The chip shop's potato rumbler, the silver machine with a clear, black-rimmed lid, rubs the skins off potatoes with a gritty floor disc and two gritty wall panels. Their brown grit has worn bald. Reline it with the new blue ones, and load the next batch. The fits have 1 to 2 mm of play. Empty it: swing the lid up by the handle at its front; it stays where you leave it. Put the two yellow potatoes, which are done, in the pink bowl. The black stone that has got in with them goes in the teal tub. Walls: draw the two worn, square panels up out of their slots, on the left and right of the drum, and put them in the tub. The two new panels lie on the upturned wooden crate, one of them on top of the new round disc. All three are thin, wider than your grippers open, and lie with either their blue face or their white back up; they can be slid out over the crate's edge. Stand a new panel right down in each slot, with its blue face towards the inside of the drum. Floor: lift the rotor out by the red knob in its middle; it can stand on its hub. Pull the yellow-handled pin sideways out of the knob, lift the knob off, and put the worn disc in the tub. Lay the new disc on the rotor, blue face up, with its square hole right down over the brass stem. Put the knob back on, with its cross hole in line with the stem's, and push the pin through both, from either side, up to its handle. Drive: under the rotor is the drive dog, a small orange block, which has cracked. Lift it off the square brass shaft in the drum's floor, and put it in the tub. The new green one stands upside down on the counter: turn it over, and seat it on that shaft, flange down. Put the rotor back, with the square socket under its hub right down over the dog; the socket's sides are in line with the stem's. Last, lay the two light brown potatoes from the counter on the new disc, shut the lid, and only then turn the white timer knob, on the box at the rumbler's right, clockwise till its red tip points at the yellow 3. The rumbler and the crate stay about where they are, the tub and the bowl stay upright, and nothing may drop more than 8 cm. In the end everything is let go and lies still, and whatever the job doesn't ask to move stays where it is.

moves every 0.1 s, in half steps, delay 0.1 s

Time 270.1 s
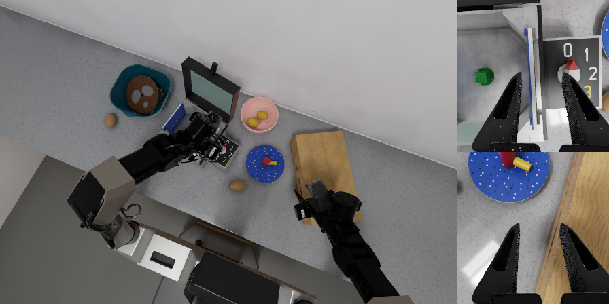C576 R564692265477571567594498534039 L493690309535583544579500438038

R549480445504524500500 L571514468503510497500
R549478447504524500500 L569518469503510497500
R549480445504524500500 L567522468503508497500
R550480444504526500500 L569524467503508497500
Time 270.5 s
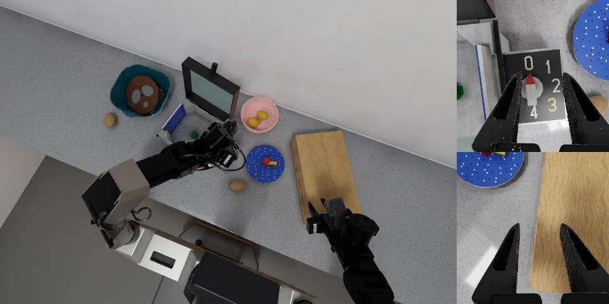C576 R573688255488569572598498518039 L505692304539581544576500435038

R549482445504526500500 L567526468504508498500
R549482445505524502500 L566528466504508498500
R550482442505524502500 L566530466501508497500
R548482443503526501500 L564532467501508497500
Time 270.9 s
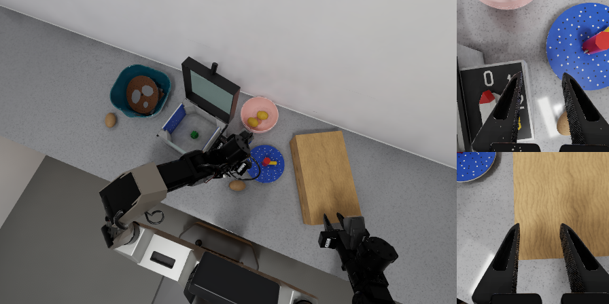C576 R583684244500566575600499501039 L517696299542579545573500432038

R544482449503524501500 L559530469504506498500
R539484458503520501500 L550528470
R533488465503516501500 L543524473502504499500
R524490470503514501500 L535518481
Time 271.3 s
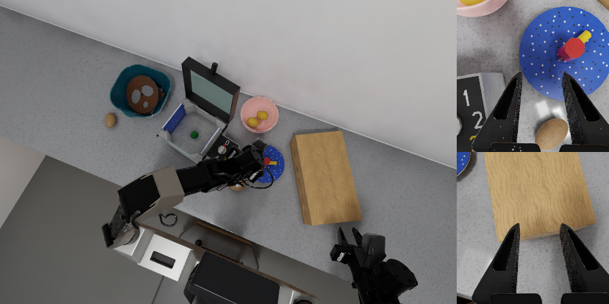C576 R591681236509565575599500488039 L527701295544578545571500430038

R519494477502510499500 L526514485499504498500
R514496481502508499500 L522510486
R513498484500508500500 L520508490
R511496485 L520508490502502499500
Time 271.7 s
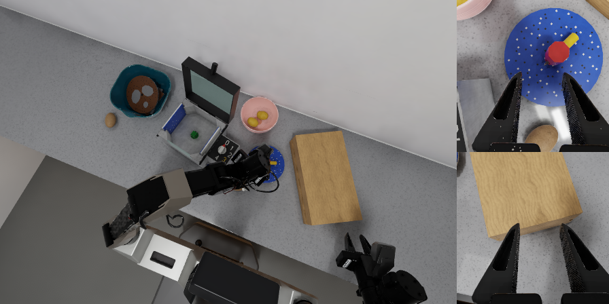C576 R594680232514564575598500482039 L531702293545577544570500429038

R510496487501504502500 L515508489
R512494488503506501500 L515508489
R512494488502506499500 L518506490501502497500
R509496490 L514506492
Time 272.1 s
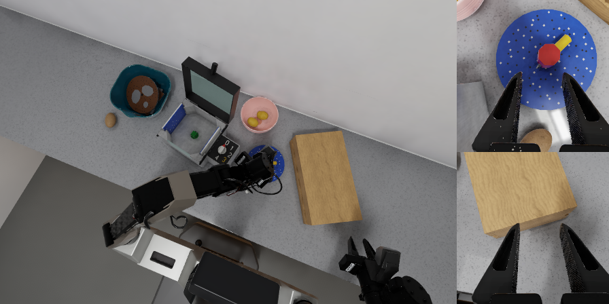C576 R596679230516564575598501479039 L533704292546577545570500428038

R502498495 L508504492
R502498499 L505500496
L503498497
L503498497
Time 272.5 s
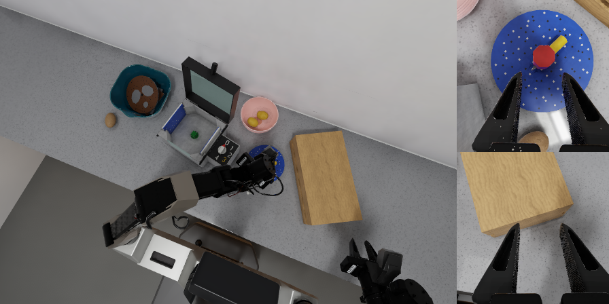C576 R596679229516564575598501478039 L534704291546577545569500428038

hold
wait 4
L506516510
L513534521497502499500
L514546518499500503500
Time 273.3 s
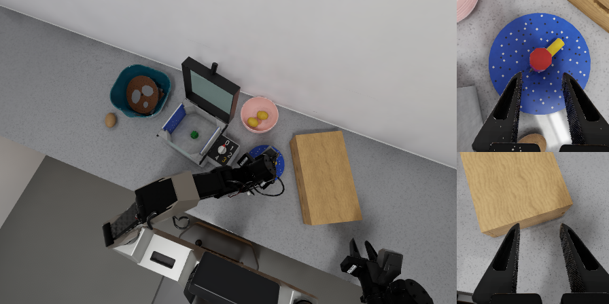C576 R596679229516564575598501478039 L536706291548576544569498427038

L508550514
L514548514
L519546520
L512532519
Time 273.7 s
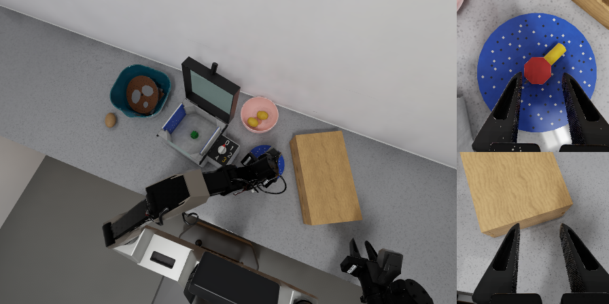C576 R596679229516564575598501478039 L539713294547576544569499428038

L503520512
L498508505501500502461
L497504503501500502461
L499500503500502500476
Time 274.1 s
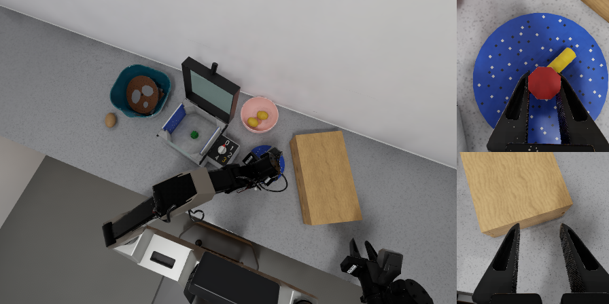C576 R596679229516564575598501478039 L540717295545577545570500428024

L499500503500502500476
L499500503500500500476
L499476503
L499454503
